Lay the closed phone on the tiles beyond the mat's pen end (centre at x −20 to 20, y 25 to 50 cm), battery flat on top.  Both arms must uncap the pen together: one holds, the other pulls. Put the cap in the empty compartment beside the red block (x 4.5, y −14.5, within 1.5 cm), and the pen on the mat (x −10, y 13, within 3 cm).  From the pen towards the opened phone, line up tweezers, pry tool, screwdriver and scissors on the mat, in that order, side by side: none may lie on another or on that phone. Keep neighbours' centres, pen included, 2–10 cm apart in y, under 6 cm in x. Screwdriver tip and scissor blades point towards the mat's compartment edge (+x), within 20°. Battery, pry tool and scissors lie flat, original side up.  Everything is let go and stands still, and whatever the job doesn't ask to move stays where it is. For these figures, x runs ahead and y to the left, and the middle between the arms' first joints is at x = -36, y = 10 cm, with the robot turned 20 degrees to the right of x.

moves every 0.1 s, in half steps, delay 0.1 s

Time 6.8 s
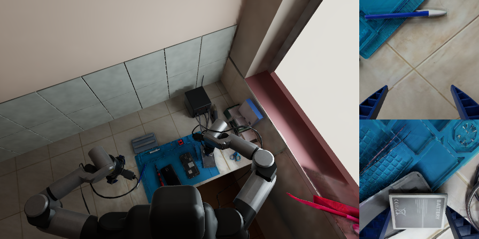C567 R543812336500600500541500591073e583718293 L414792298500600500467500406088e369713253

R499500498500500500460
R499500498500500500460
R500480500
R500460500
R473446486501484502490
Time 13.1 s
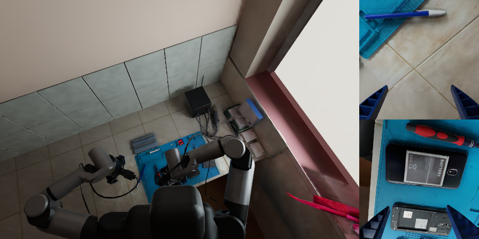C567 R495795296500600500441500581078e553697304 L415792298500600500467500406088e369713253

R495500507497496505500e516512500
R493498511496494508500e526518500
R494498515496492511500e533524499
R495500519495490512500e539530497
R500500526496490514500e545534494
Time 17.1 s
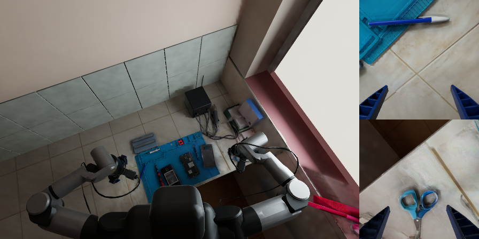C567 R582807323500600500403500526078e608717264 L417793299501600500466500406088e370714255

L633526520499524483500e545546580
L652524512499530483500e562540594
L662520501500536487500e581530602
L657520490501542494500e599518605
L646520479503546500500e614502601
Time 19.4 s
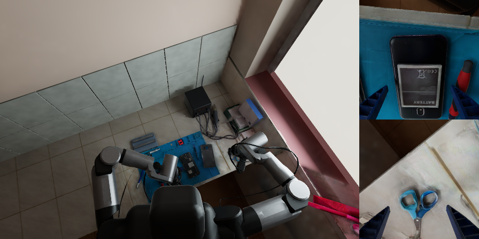C567 R582807323500600500403500525078e608717264 L484810293500600500412500452088e424716299

L500510500
L500510500
L499510498e506492501
L500510500e507490502
L500510500
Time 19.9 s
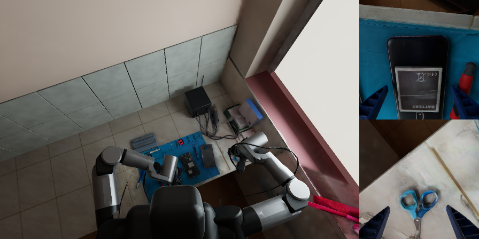C567 R582807323500600500403500525078e608717264 L484812293500600500412500452088e425716299

L500510500
L500510500
L499506498
hold
hold
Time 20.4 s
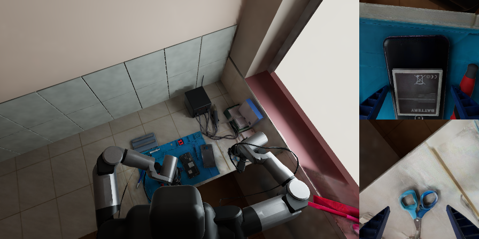C567 R582807323500600500403500525078e608717264 L484814293499600500412500452088e425716299

hold
L502500499500500500460
L502500499500500500460
L500500500500500500460
L500500500500500500460
L500500500500500500460
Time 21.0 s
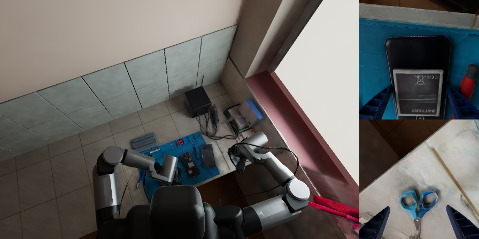C567 R582807323500600500403500525078e608717264 L484814293500600500412500452076e425715299

L500480500
L500460500
L482446500
L459442497
L447442495
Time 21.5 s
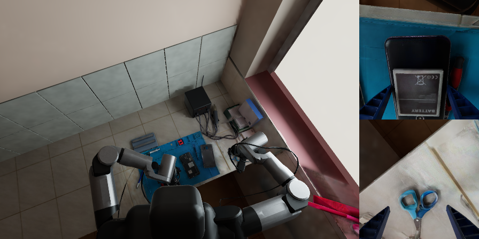C567 R582807323500600500403500525078e608717264 L481806292499600500412499452076e422711299

L448440494
L469464497e467460485
L494488502e493478495
L501498502
hold
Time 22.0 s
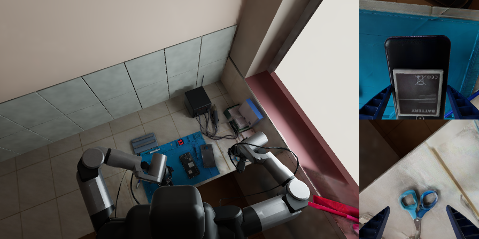C567 R582807323500600500403500525078e608717264 L473797291500600500412500452076e412703295

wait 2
L494500502e489500496
L476504509499500496490e466506487
L452512514499500493490e434512474
L425520515499498493490e410516457
L401526509498496494490e396516440
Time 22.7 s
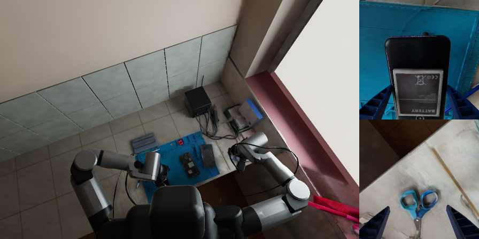C567 R582807323500600500403500525078e608717264 L466799294503600500412503453076e403704291

L382530501499496496490e391514421
L367532490e393508404
L362530474e404498393
L365526461501496504490e421490389
L374520454501498507490e441484393
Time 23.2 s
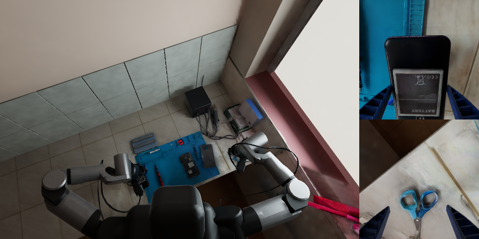C567 R582807323500600500403500525078e608717264 L435806292505600500412505452076e379705270

L392512451498500507490e458480408
L418506456498498507490e474480428
L452504473e488486458
L481502487e496494483
L496500498
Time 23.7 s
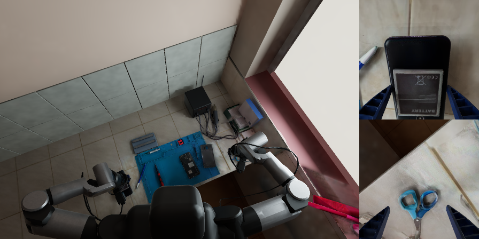C567 R582807323500600500403500525078e608717264 L414808283500600500412500452076e370701251

hold
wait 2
L500506500
L500510500
L500512500
L499512498
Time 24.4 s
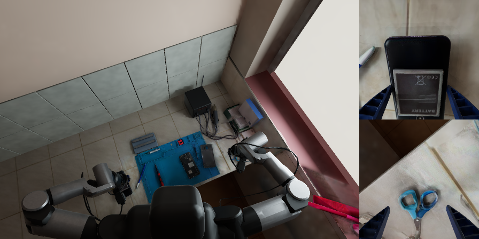C567 R582807323500600500403500525078e608717264 L414809283500600500412500452076e370701251

L500510497
L500510497
L500510500
L499512498
L500512500
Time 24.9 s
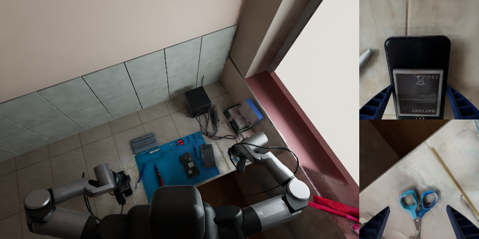C567 R582807323500600500403500525078e608717264 L414811283500600500412500452076e370703252

L499510498
L500510500
L499510498
L499510498
L499506498
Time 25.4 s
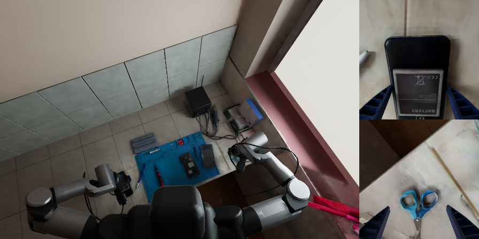C567 R582807323500600500403500525078e608717264 L414814283500600500412500452076e370704253

hold
hold
hold
L500502500500500500514
L500502500500500500511
L500500500500500500509
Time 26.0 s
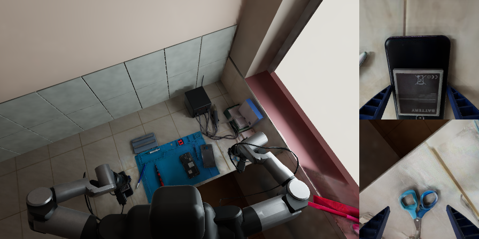C567 R582807323500600500403500525078e608717264 L414814283500600500412500452081e370704254

hold
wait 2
L500478500
L500456500
L526444522501516502460
L554442541501532502460
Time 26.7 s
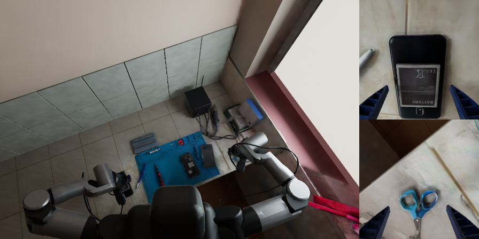C567 R582807323500600500403500525078e608717264 L414809283500600499411500454079e370702252

L545462533502524499460
L516486516502508499470
L498500501500500500482
L500500500500500500494
hold
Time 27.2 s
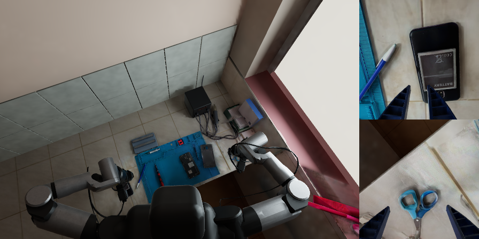C567 R582807323500600500403500525078e608718264 L421803288500600500406500465023e372701257

hold
R500504500
R500508500
R499512498500502500500
R497514497
R499514496e498492507
R500514497500502500500e498490507
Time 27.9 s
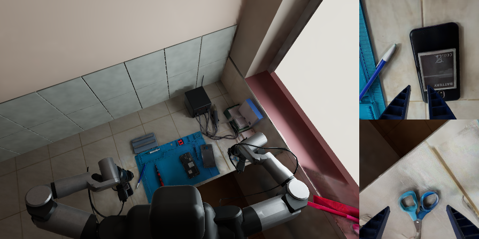C567 R582808323500600501403500526078e608718264 L421803288500600500406500465023e372701257

R504510499
R500510500499502498500
R499512498
R497514497498502501500
R499512498
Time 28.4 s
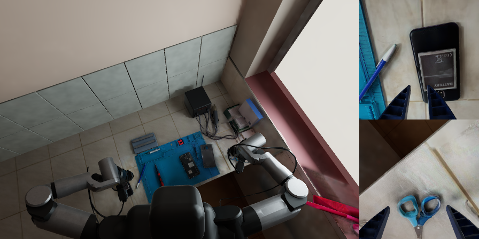C567 R582811323500600501404500527078e607718265 L421803288500600500406500465023e372701257

R499514496
R497514497500502500500
R499510496e498492504
R497506497e499490506
hold
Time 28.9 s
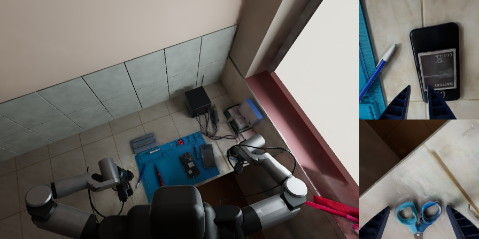C567 R582814322500600501404500529078e607718265 L421803288500600500406500465023e372701257

hold
hold
hold
R500500500500500500460
R500500500500500500460
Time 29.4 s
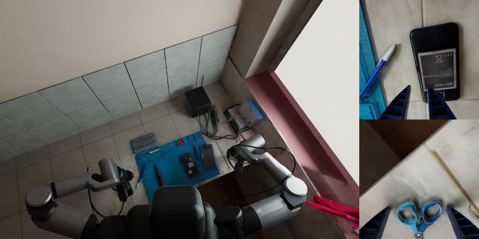C567 R582814322500600500404500529071e607718265 L421803288500600500406500465023e372701257

R500500500500500500460
R500500500500500500460
R500500500500500500460
R500500500500500500460
R500474500
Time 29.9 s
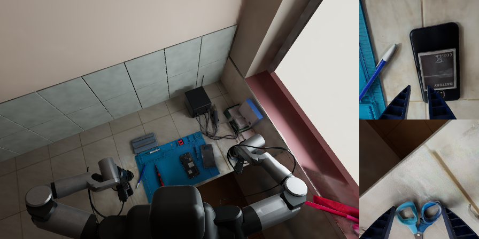C567 R582814322500600501404500529063e607717265 L421803288500600500406500465023e372701257

R500448500
R464430494502484499490
R425428484502468499490
R441456489501476502490
R482484500501492502490
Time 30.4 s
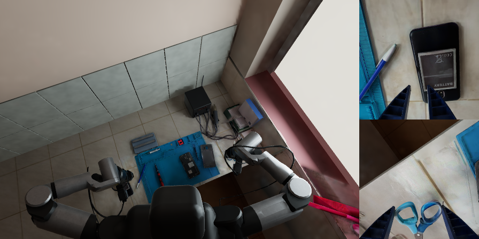C567 R574802319500600500401500517063e608712265 L421803288500600500406500465023e372701257

hold
hold
hold
R486502501e497504505
R446512503499496506490e489518522
R388524499497488513490e474534544
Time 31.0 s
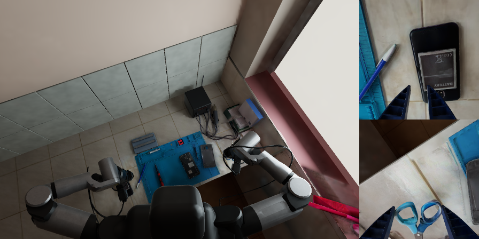C567 R571801320500600500401500515063e606713268 L421803288500600500406500465023e372701257

R339528493497480515490e457544567
R304522482497474515490e433546586
R290514465496466511490e412538598
R295506449498460507490e392522602
R316500434502456499490e377506596
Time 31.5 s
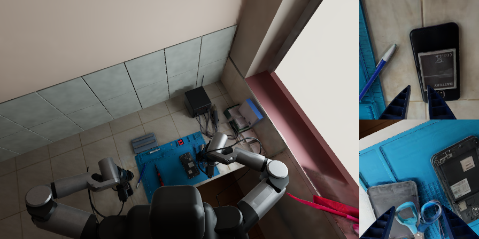C567 R527806315489599496401489497063e591721285 L421803288500600500406500465023e372701257

R348500426505456493490e370490584
R385502426508458488490e373480566
R422504437510464487490e388474546
R452504451510472490490e412476528
R476502473506482492490e447484515
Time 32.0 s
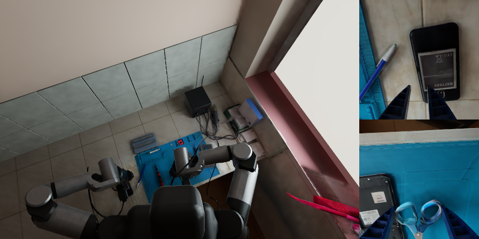C567 R496807298497600498407497464063e563719302 L421803288500600500406500465023e372701257

R491500489503492495490e477494506
R499500498
hold
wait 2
R502510499
R502518499
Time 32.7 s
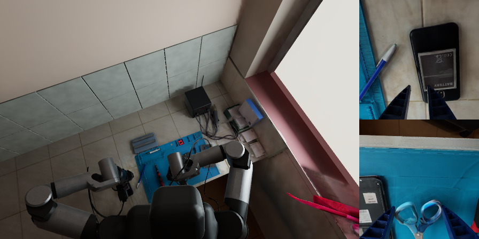C567 R494807296500600501409501459063e557718304 L421803288500600500406500465023e372701257

R500518497e493484504
R500514497e491476505
R503510503
R500512500
R499512498
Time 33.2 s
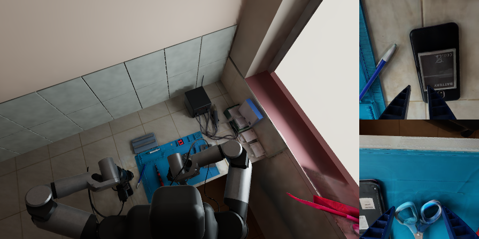C567 R494811296500600501409501459063e555716305 L421803288500600500406500465023e372701257

R500512497e494490502
R500508497e494484502
hold
hold
hold
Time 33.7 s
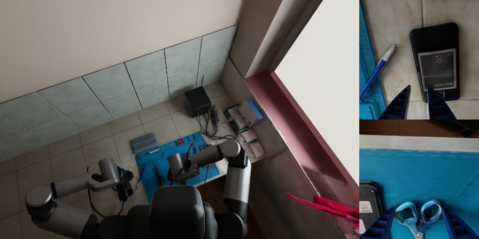C567 R495813296500600501409501459063e554715305 L421803288500600500406500465023e372701257

hold
R500500500498500501514
R500500500500500500509
R501500502500500500507
hold
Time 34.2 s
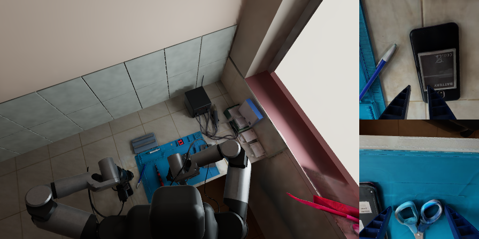C567 R494813296500600500409500459072e554714305 L421803288500600500406500465023e372701257

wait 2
R500480500
R500460500
R476446528496500517460
R458444553490500532460
R473466546494504521473
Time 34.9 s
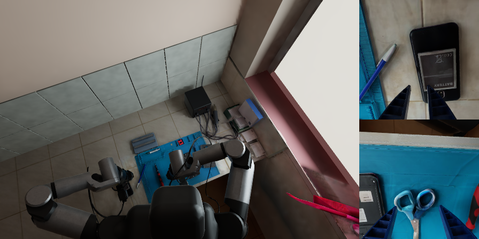C567 R492805298493600496410492458048e557711304 L421803288500600500406500465023e372701257

R491488518499504506493
hold
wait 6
R499500498498500501500e504502499
R493496495492500506500e513510497
R488492492486500514500e528518493
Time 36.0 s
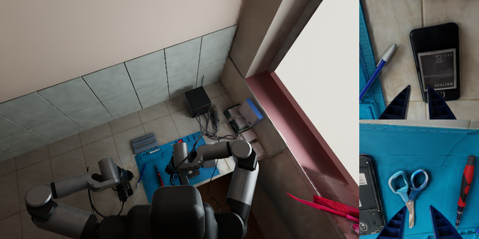C567 R489802301486599494410485459031e562711303 L421803288500600500406500465023e372701257

R482486497481500521500e538524487
R480480501479500528500e546528483
R479474512480504532500e550530479
R482470522482506535500e552530475
R485466533488508536500e551528474
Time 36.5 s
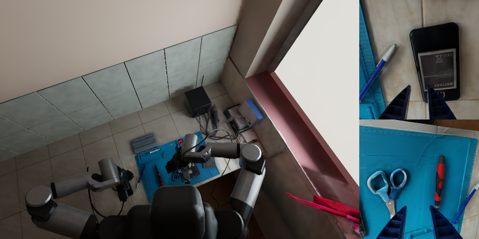C567 R484797300465591477417458462031e572717300 L421803288500600500406500465023e372701257

R493466539491510533500e547524472
R499468540496510529500e539518475
R502476537498508523500e530514480
R505486525500506513500e518508488
R503496513501504504500e508504494
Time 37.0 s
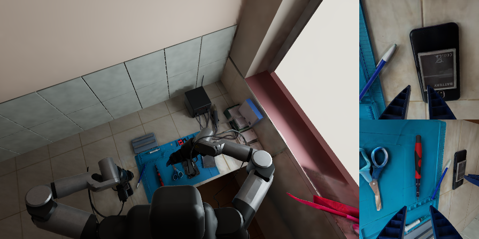C567 R482789308442577475429437469031e581721294 L421803288500600500406500465023e372701257

R501500504
hold
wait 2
L506502508501508502500e503506510
L524508529501530502500e513522538
L549516553501554502500e530542568
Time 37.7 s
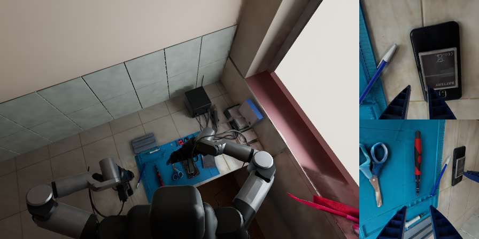C567 R482789309441577476429436470031e582722293 L422803289499600500404499471023e373703260

L575520563501568502500e546558587
L592520559499570498500e556564586
L591516544497558497500e554558569
L564510525499536496500e537540542
L528506508500514497500e516516516
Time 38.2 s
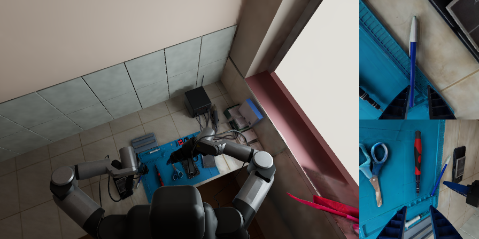C567 R482789309441577476429436470031e582722293 L439807301499600500403499523023e383715277

L503502503
hold
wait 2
L500504500
L500508500
L499510498
